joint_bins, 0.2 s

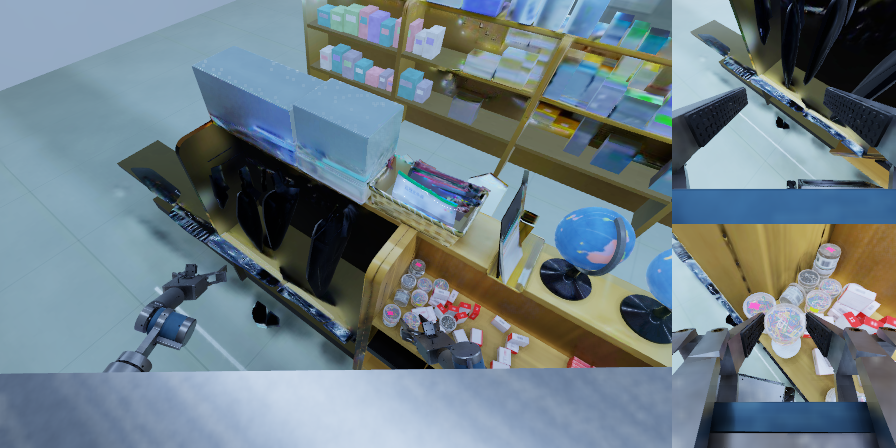R joints 94 -108 -60 -53 -139 -20 97, 432 -242 106, 69 14 -71, 20 -98 1, 54. L joints -83 -94 98 -78 23 26 -23, 569 399 210, 73 1 -68, 2 -100 0, 92. Torso joints 403. Base. Camera 51 -3 1103, 61 0 -79, -1 -100 -1

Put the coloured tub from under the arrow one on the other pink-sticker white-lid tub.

128 139 113 142 147 137 125 121 128 128 128 128 128 128 128 251 128 128 128 128
